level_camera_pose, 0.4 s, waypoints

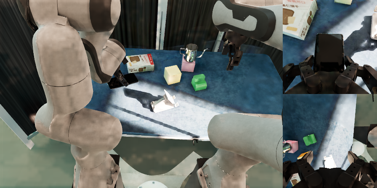R 338 551 633, 2 100 2, -5 2 -100, 85. L -93 798 766, 37 91 18, 45 0 -89, 74. Camera 871, 0 77 64, 100 0 0
R585638408502600502495502400085 L477699442537591518545500411074

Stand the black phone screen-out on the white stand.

L501679434500600500536500407035
